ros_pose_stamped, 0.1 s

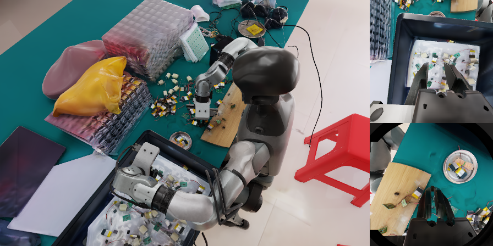R 193 -41 56, -17 42 -89, 94 34 -2, 5. L 258 231 149, -3 -50 -86, -100 5 0, 30. Camera 62 418 867, 20 -47 -86, -92 -40 0
right_pose: {position: {x: 0.1935, y: -0.0413, z: 0.0564}, orientation: {x: -0.560, y: -0.794, z: -0.127, w: 0.199}}
right_gripper: {position: 0.0054}
left_pose: {position: {x: 0.2578, y: 0.2309, z: 0.1493}, orientation: {x: 0.667, y: -0.697, z: 0.179, w: 0.190}}
left_gripper: {position: 0.0302}

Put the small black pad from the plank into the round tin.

right_pose: {position: {x: 0.2258, y: 0.0002, z: 0.0544}, orientation: {x: -0.606, y: -0.760, z: -0.142, w: 0.187}}
right_gripper: {position: 0.0000}
left_pose: {position: {x: 0.2578, y: 0.2309, z: 0.1491}, orientation: {x: 0.667, y: -0.698, z: 0.178, w: 0.191}}
left_gripper: {position: 0.0303}
